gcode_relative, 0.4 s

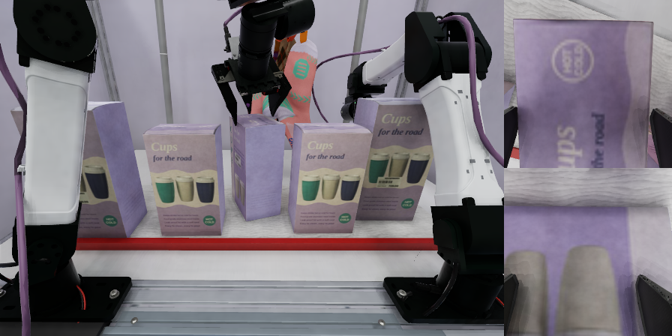R 317 -295 85, -27 2 -96, -1 -100 -2, 76. L 270 6 248, 65 11 -75, 33 -93 15, 85. Camera -250 7 338, 92 1 -39, 1 -100 0

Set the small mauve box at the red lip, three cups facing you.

T1 G91 G1 X-33.5 Y-0.6 Z1.5 A-0.2 B-0.1 C-0.3 S76.2
T2 G91 G1 X0.4 Y-2.1 Z-3.6 A3.9 B1.4 C-0.1 S86.0
